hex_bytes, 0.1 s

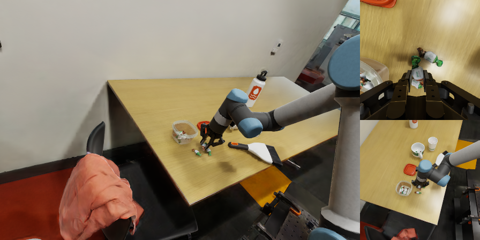R 307 607 747, -10 99 7, 76 12 -64, 19. Camera 661, 17 56 81, 96 -29 0

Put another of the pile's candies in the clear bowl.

800800800800800800FF0
